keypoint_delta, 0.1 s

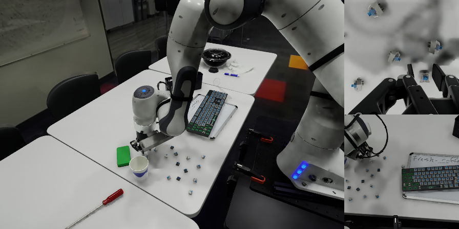R -135 669 617, -9 99 13, -82 0 -57, 34. Camera 689, -1 60 80, 100 2 0

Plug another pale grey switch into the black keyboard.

R496494498494500501502500505
